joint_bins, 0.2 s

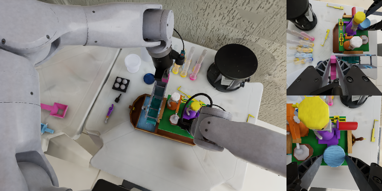R joints -5 -43 -25 -124 144 5 -67, 327 -106 174, 24 0 -97, 3 -100 0, 54. L joints -12 -63 32 -79 -56 34 -48, 466 54 240, 0 -26 -97, -100 -5 1, 14. Camera 100 12 897, 37 13 -92, 34 -94 0

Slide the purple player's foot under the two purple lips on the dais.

128 127 129 131 128 130 129 39 128 128 128 128 128 128 128 0
